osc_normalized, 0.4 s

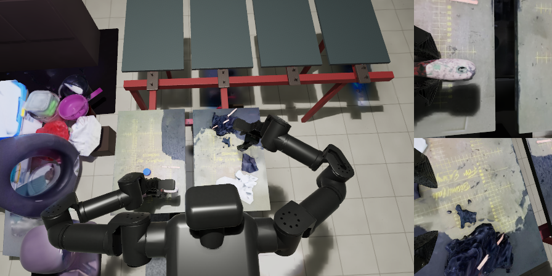R 431 -178 122, 9 33 -94, 95 -30 -2, 64. L 203 222 31, 0 -26 -97, -100 2 -1, 29. Camera 63 14 1337, 31 -2 -95, -4 -100 1

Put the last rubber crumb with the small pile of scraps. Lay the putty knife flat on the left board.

[0.010, -0.001, 0.023, 0.005, -0.009, 0.001, -0.47, -0.001, 0.000, -0.045, 0.001, -0.003, 0.004, -0.15]
